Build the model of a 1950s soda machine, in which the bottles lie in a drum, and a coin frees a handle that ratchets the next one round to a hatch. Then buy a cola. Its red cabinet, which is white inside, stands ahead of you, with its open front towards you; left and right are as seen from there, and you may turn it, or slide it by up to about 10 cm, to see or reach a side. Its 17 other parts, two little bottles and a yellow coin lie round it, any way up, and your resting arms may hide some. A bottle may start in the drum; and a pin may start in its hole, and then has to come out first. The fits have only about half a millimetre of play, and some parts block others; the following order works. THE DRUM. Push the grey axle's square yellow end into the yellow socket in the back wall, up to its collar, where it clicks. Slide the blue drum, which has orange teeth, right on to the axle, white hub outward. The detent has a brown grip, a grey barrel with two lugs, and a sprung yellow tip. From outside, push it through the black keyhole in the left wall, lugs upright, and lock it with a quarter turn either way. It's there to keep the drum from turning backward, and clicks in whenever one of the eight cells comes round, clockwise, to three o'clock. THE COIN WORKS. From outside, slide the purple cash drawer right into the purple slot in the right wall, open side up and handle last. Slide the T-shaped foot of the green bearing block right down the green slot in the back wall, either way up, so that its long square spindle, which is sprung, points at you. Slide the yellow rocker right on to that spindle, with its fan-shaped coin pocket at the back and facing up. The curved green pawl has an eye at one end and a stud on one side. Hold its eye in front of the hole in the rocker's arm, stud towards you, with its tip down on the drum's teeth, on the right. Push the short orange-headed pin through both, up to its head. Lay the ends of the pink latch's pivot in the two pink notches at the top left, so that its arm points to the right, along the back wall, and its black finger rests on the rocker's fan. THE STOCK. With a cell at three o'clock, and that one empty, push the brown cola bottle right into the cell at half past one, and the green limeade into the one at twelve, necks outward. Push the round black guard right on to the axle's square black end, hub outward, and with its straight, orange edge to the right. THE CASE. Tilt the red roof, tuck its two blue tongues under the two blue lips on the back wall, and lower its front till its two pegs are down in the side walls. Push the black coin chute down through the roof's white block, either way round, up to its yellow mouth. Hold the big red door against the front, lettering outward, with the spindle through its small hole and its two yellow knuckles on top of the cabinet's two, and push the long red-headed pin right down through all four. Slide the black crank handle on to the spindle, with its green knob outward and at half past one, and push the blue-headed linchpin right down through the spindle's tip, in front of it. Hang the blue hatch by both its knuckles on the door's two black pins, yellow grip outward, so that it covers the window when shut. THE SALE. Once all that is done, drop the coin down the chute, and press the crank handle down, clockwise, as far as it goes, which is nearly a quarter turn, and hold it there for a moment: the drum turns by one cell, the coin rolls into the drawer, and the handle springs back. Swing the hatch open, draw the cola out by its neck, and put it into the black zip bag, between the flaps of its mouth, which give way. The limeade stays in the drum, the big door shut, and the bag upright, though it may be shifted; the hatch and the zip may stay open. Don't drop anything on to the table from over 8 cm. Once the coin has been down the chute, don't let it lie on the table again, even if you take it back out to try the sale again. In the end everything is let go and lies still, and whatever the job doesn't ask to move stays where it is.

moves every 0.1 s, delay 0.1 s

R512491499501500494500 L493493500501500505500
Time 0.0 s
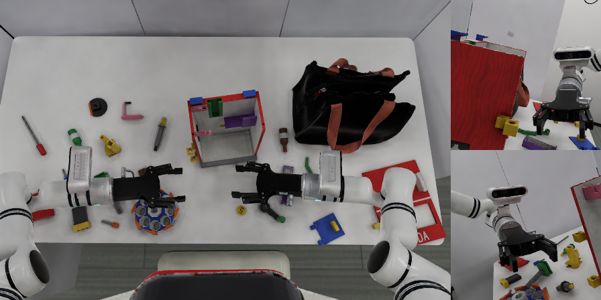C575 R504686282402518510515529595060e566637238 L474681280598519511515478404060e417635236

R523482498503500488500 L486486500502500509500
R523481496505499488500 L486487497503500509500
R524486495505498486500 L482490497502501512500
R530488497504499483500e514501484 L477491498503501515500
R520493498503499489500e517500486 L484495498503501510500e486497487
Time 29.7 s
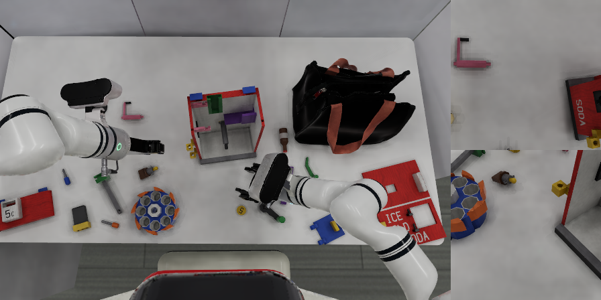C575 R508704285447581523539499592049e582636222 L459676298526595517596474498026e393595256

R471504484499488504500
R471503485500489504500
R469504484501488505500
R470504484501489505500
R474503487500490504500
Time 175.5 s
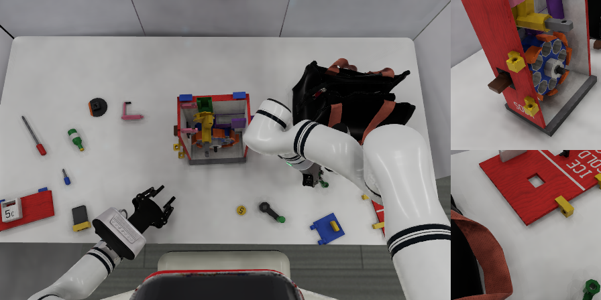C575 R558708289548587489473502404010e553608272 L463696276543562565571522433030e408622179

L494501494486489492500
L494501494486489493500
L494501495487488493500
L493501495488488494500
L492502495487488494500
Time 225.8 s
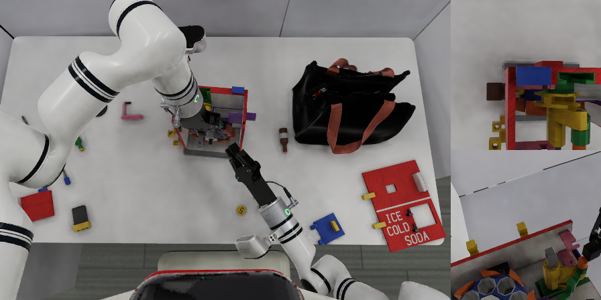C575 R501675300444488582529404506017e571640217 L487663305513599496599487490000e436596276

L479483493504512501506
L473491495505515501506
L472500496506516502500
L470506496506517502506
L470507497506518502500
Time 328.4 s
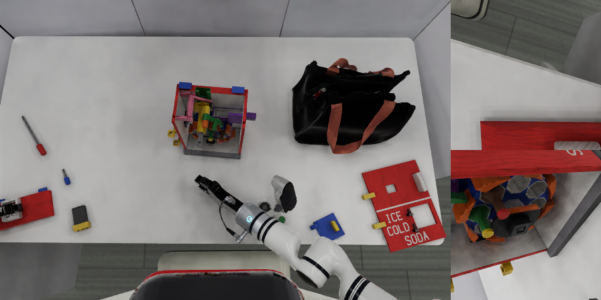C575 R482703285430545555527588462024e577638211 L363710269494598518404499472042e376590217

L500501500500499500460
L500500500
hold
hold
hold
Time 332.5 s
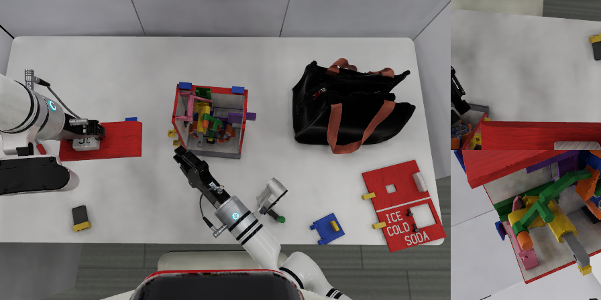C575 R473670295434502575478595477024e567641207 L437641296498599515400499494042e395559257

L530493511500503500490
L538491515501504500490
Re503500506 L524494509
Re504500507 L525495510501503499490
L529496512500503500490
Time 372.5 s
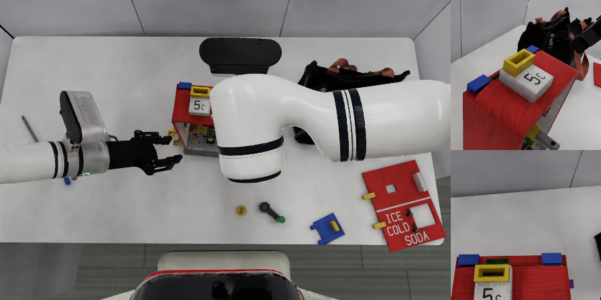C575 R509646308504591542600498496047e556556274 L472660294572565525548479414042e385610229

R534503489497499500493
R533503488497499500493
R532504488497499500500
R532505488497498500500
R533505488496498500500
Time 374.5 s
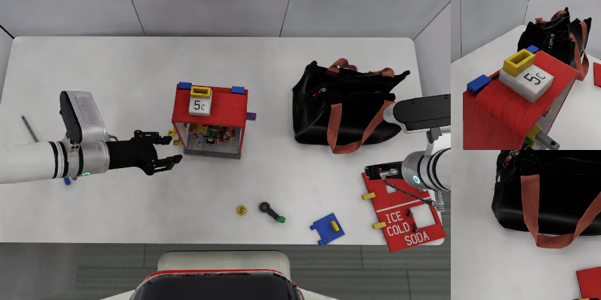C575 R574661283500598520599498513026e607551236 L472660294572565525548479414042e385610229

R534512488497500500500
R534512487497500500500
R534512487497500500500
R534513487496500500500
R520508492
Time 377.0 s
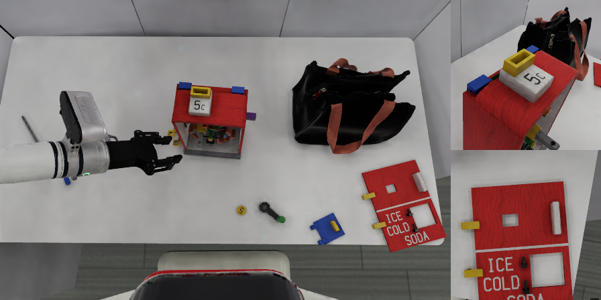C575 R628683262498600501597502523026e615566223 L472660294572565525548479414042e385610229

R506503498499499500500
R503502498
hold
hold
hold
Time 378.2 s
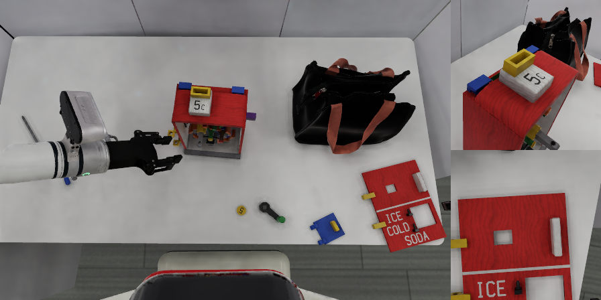C575 R628695271498600500597502524026e615578231 L472660294572565525548479414042e385610229

R492524518
R493522515
R494514509
R496512508
R498512509
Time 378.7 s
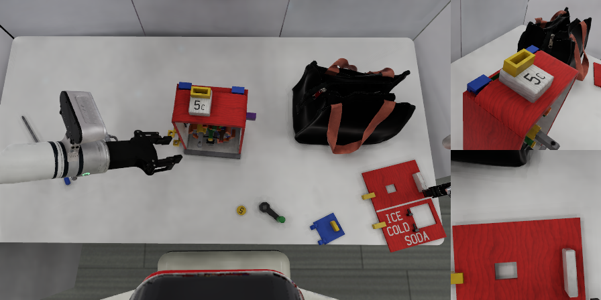C575 R625704278498600500597502524026e612589239 L472660294572565525548479414042e385610229

R496513509
R496510506
R498508503
R499508501
R500508500e497511499
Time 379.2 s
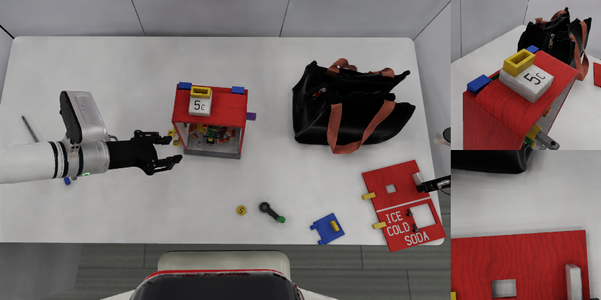C575 R624709282498600500597502524026e609594243 L472660294572565525548479414042e385610229

R499507500
R499507499
R500508499
R500505500
R499502500500501500474
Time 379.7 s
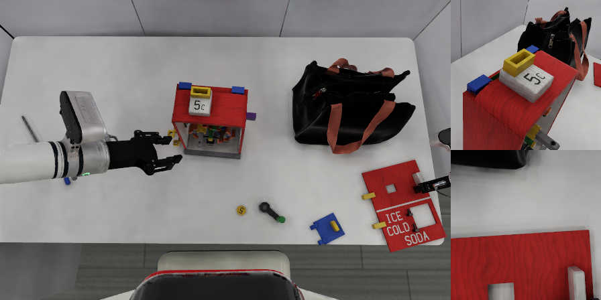C575 R624713282498600500597502524026e607598243 L472660294572565525548479415042e385610229

R500500501500501500474
R500500501500500500486
R500500500500500500492
R500500500500500500491
R500500501500500500491
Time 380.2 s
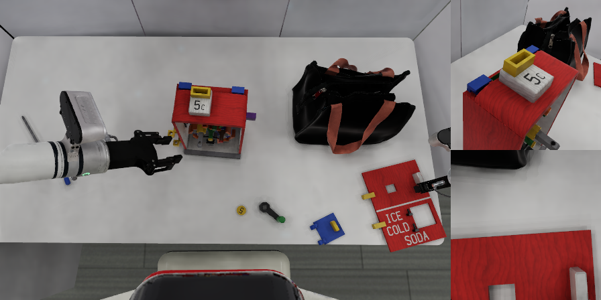C575 R624713282498600499597502524010e607598243 L472660294572565525548479415042e385610229

hold
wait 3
R500495500
R500490500
R500486496500508500491
R499486491500516500491
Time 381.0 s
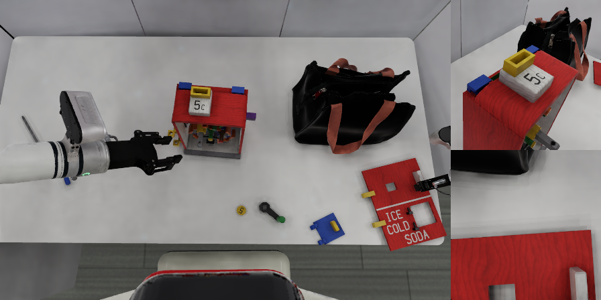C575 R623711282497600500598503521010e608596243 L472660294572565525548479415042e385610229

R499491489500518499491
R499495490500517499491
R498498490500517499491
R498499490500518500492
R498499490499517500491
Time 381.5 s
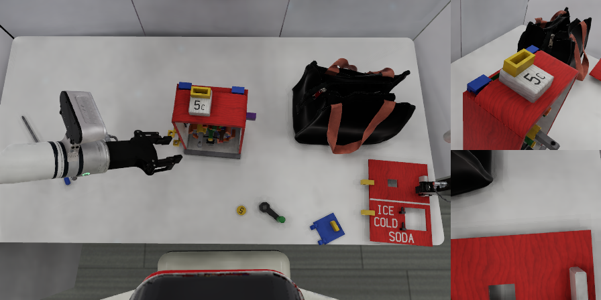C575 R622708278498600501600502491010e612590238 L472660294572565525548479415042e385610229

R498499490499518500491
R497499490500517500491e504497489
R497499489500517499491e505497487
R497499489500518499492
R497499490500517500491
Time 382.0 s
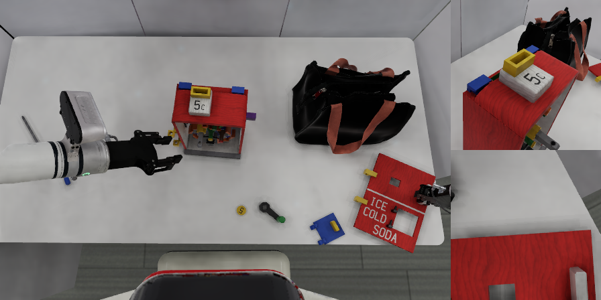C575 R620707273498600501589502455010e614588234 L472660294572565525548479415042e385610229

R498498491500517500491
R498499489500518500491
R497499490500518500491
R498499490500518500491
R497499490500517500491
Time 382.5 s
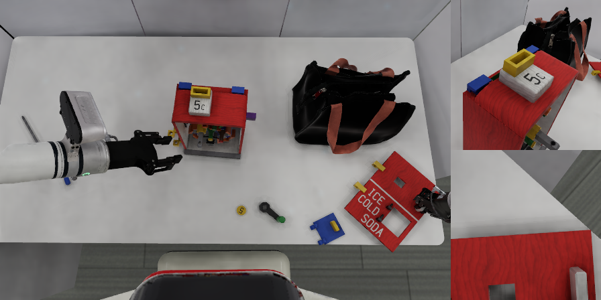C575 R618707268498600502569502427010e615585231 L472660294572565525548479415042e385610229

R497499490500517499491
R497499490500518500491
R497499491500517500491e502498491
R498499490500518500492
R496499489500518500491
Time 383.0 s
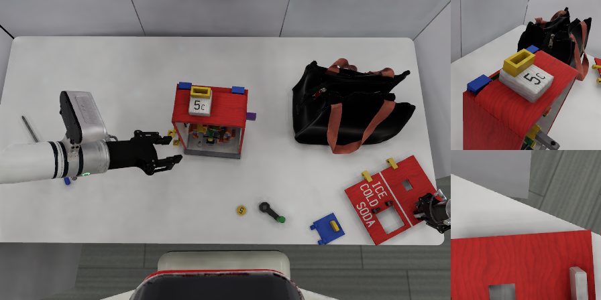C575 R616707265499600502543502410010e616583229 L472660294572565525548479415042e385610229

R497500490500517500491
R497501491500515500491
R498504493500511500492
R499506495500506500491
R499507497500504500492
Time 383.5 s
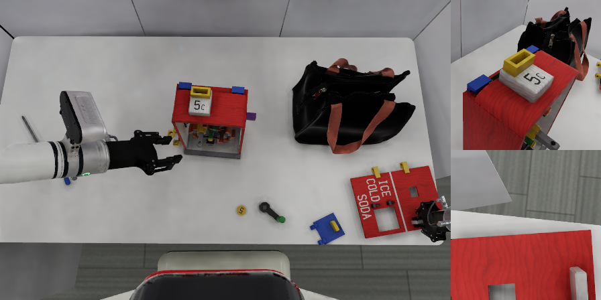C575 R615708260500600502515502401010e616582227 L472660294572565525548479415042e385610229

R499507497500504500491
R499507498500504500491
R500507498500504500491
R500506498500504500491
R500503498
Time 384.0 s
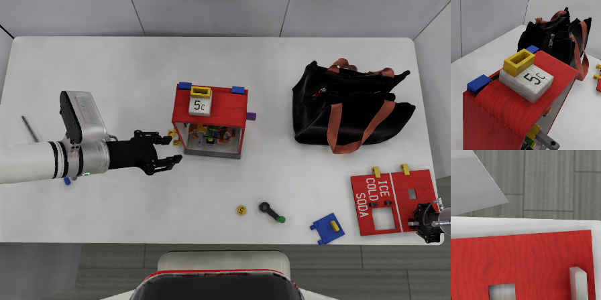C575 R614711259500600503508503400010e616584227 L472660294572565525548479415042e385610229

R500501498
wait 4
R500502500
R500503500
R500504500
R500504500
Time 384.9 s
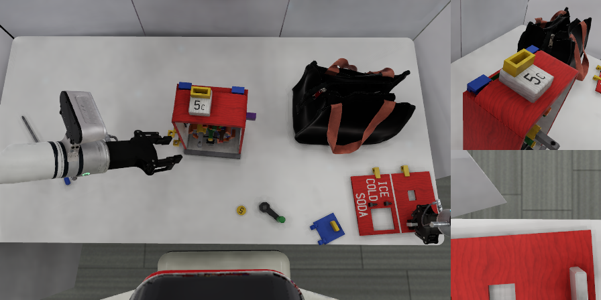C575 R614712259500600503506503400010e616585227 L472660294572565525548479415042e385610229

R500503500
R500503500
hold
R500500500
hold
R500499499
R500498499
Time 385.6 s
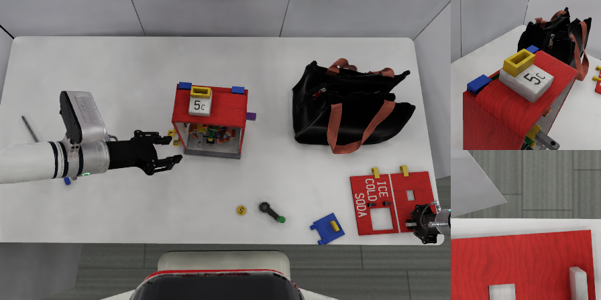C575 R614713259500600503506503400010e616586227 L472660294572565525548479415042e385610229

hold
hold
hold
R500500500500500500514
R500500500500500500514
R500500500500500500512
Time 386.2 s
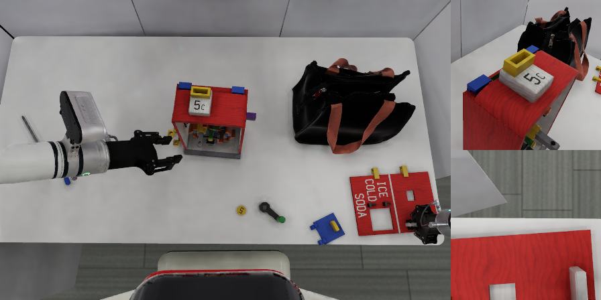C575 R614713259500600503506503400011e616586227 L472660294572565525548479415042e385610229

hold
hold
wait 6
R500488500 L487508501497494503500
R500476499500501500500 L474516501495487506500
R502480500 L477515501497490505500
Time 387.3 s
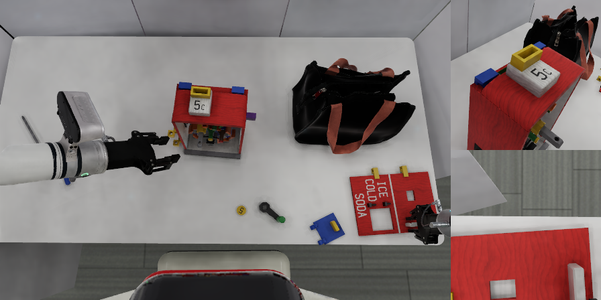C575 R613710259500600503506503400022e616584226 L469662295569567527553478418042e384610228

R503488498503507500505 L477515500497490505500
R502492497507513501505 L471517501495486506500
R503495497505509501500 L477514500497491505500
R503498498505509501505 L477514501498491505495
R501499500507513502505 L472517501496486506495
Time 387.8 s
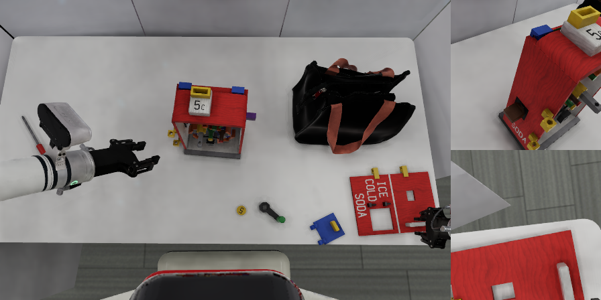C575 R614705258499600510492510401027e617577221 L457669295557574535570478432041e382608222

R502500497504509501500 L478514500497490505500
R502501497505510502506 L478513500498490505500
R501501500507513503505 L472516501497486505500
R501501496504510502500 L478514500498490505500
R501500498505510502506 L480514499499490504500
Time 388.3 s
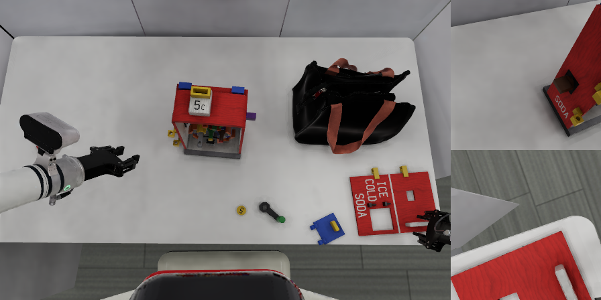C575 R615705257499598520471519406035e617577215 L444676296542581541585481451037e382608217

R502500499507513504506e499504480 L474516500499486505500
R502501496505509503500e499504483 L479514499498489504500
R502502496505511503506 L480513499499490503494
R501502498507514504505 L474516500499486504494
R500502497505510504500 L479513499499489504500
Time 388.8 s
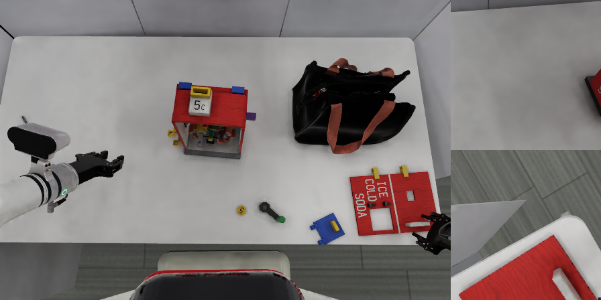C575 R616705257499595530453526416043e617578208 L433683296527584547595486471034e384611212

R500502497505510505506 L480513500500489503500
R502501498506515506506 L474516501501485504500
R500504492503512505500 L479514499500489503500
R500503494504510505506 L480514499500489503500e508509491
R502501498507513506505 L472516501501485504500
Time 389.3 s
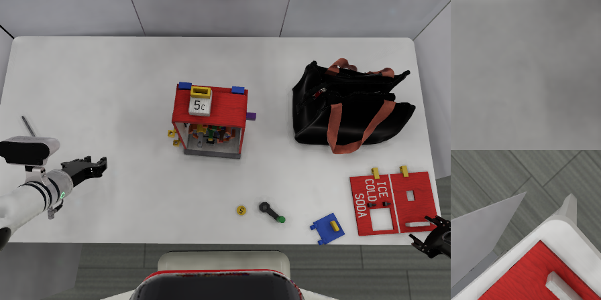C575 R616705257497592540437529428051e614583196 L421690296511585551599491493032e389618207

R500504493504512506500 L480513499501490503500
R498504493504511507506 L481513499502489502500
R501501498506512507505 L473516501503485503500
R500503494504511506500 L479514499501489503500
R498503495504510507500 L480512501502489502500
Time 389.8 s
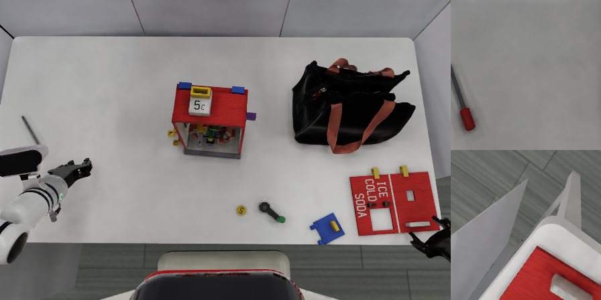C575 R617705256497587549421528445059e607592183 L409697296494584553599497516032e395624202

R501501498507512508500 L473515502504485503500
R500503496505510507500 L479513499503488503500
R497504496504510508500 L482512500503489502500
R500501499506512509500 L473514502505485503500
R500502497505509507500 L479512499503489503500
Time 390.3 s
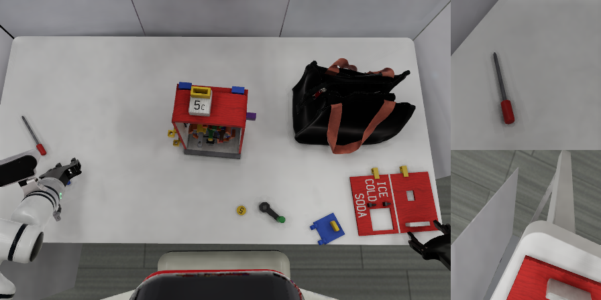C575 R617705255496582558410522462059e600600176 L397704296478580555593500537032e404630199

R499502496505509507500 L483512500503490502500
R500501498506510508500 L477513502505488502500
R500502497505509508500 L480513500504489503500
R500502499505509509500 L488508501503493502500
R501502500506510510500 L490506502503494501500e503502504
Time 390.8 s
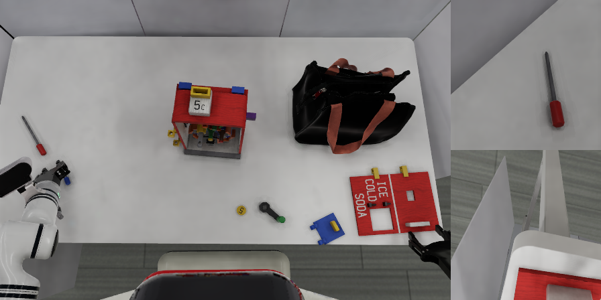C575 R618706254496575565403513479059e593607174 L386710296464576554584501555032e414636199

R500506504505509508500 L494503502502497501500e496499503
R498509508504506506500e492518507 L499500502
R498507509503504505500e494516508 L500498502
R498506507503503504500 L500499502
R499506505502502503500
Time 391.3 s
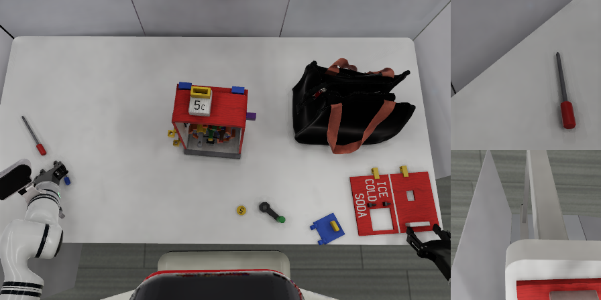C575 R618709256495570571400503491059e590614176 L384712296461575554581501558032e414636200

R499505505502503503500 Le492497502
R500502504 Le491496502
R499503504 L498499500
R500504504
R499503504
